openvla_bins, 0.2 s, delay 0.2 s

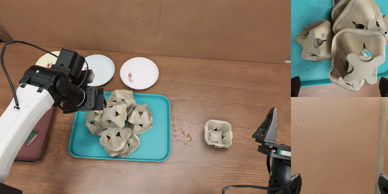R 311 41 433, 20 -98 7, 97 19 -15, 85. L -176 30 697, 24 29 93, 97 -10 -22, 86. Camera 847, 2 -47 -88

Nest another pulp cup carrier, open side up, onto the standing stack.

128 128 128 128 128 128 232 117 129 138 120 135 117 234
